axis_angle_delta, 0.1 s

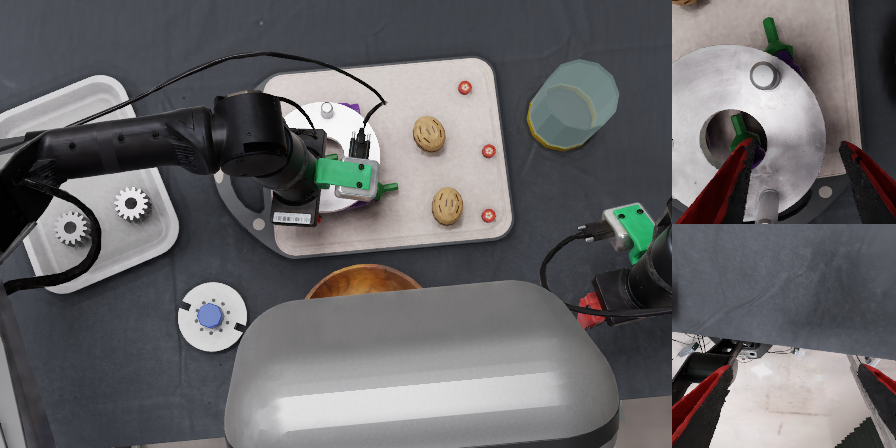R 173 -276 155, -21 1 -98, 13 -99 -3, 91. L 362 38 65, -6 -25 -97, -98 22 0, 59. Camera 154 39 1038, 17 -2 -99, -12 -99 0

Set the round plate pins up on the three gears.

left position: 0.0 -0.1 -1.4; rotation: -0.87 0.42 -0.26 0.7; gripper: 5.6
